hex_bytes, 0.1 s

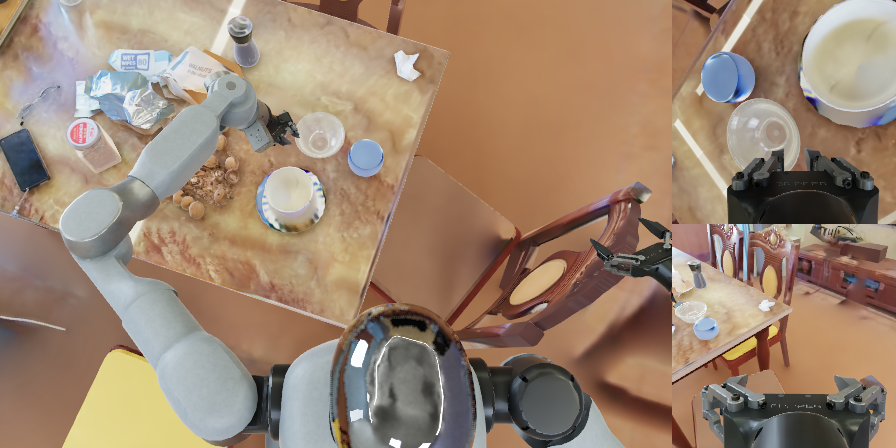R 521 1037 325, -31 58 76, 92 -1 39, 102. L -107 1249 616, 36 92 18, -82 40 -41, 25. Camera 1337, 0 95 31, 100 0 0

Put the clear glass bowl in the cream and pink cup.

8008008008008008000007FD7FA85E800800800BE8
